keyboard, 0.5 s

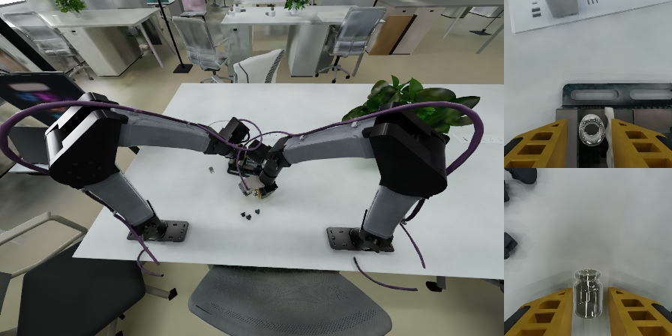R 19 541 239, -30 94 -17, -49 0 87, 25. L -72 496 417, 14 81 57, 97 1 -26, 32. Camera 554, -1 83 55, 100 2 0

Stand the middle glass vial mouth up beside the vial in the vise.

R> x9
